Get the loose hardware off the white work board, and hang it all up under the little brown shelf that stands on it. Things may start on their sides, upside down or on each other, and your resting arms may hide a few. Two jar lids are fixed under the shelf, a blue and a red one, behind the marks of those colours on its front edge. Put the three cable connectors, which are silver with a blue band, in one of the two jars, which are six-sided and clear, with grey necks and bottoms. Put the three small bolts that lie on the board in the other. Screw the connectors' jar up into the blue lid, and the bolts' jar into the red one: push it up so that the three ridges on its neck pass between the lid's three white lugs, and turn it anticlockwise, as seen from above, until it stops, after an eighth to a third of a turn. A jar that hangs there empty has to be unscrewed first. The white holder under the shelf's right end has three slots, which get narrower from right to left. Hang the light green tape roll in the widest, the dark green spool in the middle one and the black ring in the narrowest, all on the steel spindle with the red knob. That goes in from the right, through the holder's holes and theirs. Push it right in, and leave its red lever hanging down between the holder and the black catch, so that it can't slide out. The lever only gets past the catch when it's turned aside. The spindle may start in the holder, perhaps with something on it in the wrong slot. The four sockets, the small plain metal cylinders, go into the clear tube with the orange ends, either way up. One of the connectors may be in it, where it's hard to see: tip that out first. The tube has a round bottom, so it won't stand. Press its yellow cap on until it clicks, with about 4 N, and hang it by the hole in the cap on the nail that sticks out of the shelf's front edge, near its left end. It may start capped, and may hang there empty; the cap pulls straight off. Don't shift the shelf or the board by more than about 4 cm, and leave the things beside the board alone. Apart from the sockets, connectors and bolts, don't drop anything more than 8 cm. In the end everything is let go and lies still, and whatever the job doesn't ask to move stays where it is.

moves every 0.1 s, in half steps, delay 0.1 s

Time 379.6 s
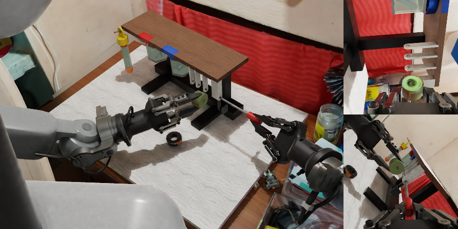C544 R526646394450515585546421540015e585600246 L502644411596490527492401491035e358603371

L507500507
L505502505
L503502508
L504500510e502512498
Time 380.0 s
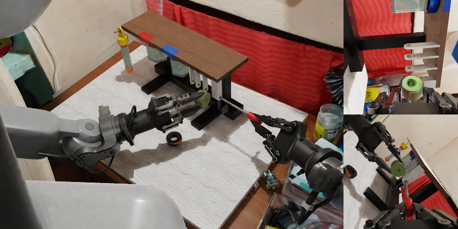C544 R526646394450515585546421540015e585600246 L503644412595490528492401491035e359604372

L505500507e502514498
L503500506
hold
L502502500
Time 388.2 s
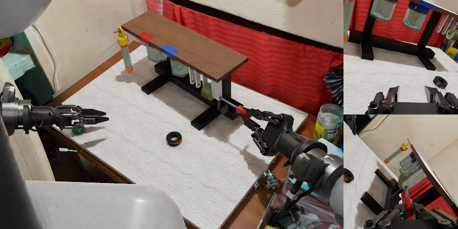C544 R521646399450515585545421540015e589599254 L437663421591535524536465414045e326592341

L415512503530500521500e472494444
L425510501526502520500e477496449
L437510499520502519500e482498456
L451504500517500513500e486500464
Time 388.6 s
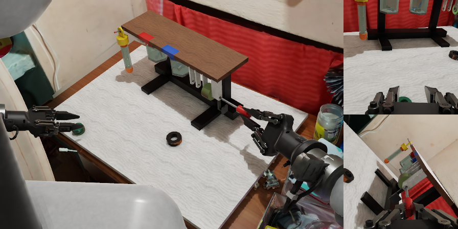C544 R521646399450515585545421540015e589599254 L418667421583545532539492408045e320591330

L466500502514500508500e489500473
L480500499507500505500e495500485
L494498499e497498494
hold
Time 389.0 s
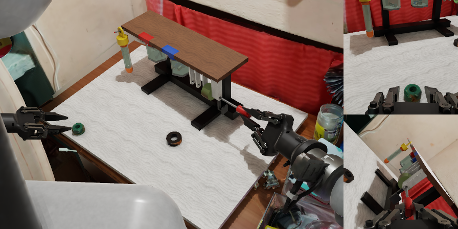C544 R521646399450515585545421540015e589599254 L413667422581547535540499408045e319591325

hold
hold
hold
L504508501
L509516503
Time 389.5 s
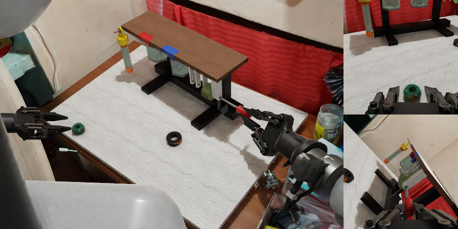C544 R521646399450515585545421540015e589599254 L414668422581546535540499408045e319590326

L513522502
L511524504
L509522505
L509524505
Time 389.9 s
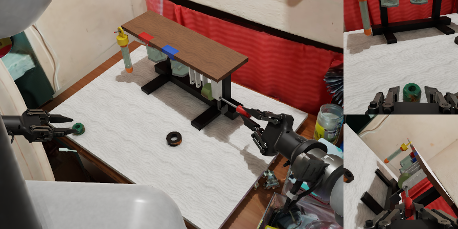C544 R521646399450515585546421540015e589599254 L416672422581546535540499408045e320591329

L509524505
L511524502
L504514501
L500506500
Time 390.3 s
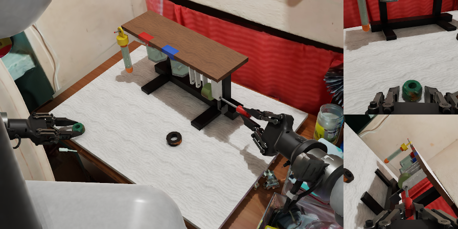C544 R521646399450515585546421540015e589599254 L418675423581547535540499408045e321591332

L498502502500500500494
L498502502500500500494
L500502500500500500488
L500502498500500500488
